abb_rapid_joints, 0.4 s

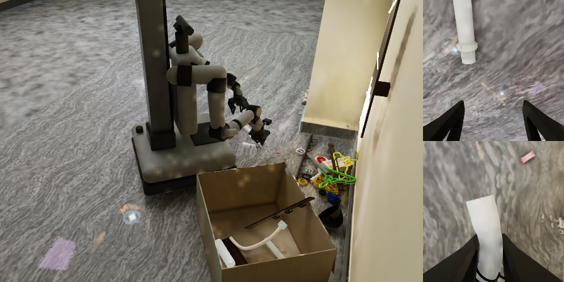R joints 3 19 -32 -109 -3 75 -13, 442 -55 108, 25 19 -95, 61 -79 0, 23. L joints -18 57 -43 -100 -22 36 -57, 433 301 116, -1 1 -100, -98 -21 1, 58. Torso joints 41. Base. Camera -334 -1612 1297, 25 79 -56, 95 -30 0
T_ROB_R: MoveAbsJ [2.9,18.7,-32.1,-109.5,-2.6,74.9,-13.0], vmax, fine, tool0;
T_ROB_R: g_MoveTo 23.2;
T_ROB_L: MoveAbsJ [-17.9,56.7,-43.5,-100.4,-22.0,36.1,-57.2], vmax, fine, tool0;
T_ROB_L: g_MoveTo 57.6;
Set_torso [41.2];
Set_base [0.0,0.0,0.0];

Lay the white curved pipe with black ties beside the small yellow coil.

T_ROB_R: MoveAbsJ [13.8,15.3,-15.6,-119.7,-1.1,82.3,-6.0], vmax, fine, tool0;
T_ROB_R: g_MoveTo 0.0;
T_ROB_L: MoveAbsJ [-17.8,56.5,-43.4,-100.3,-22.1,36.0,-57.1], vmax, fine, tool0;
Set_base [-0.1,0.0,0.0];
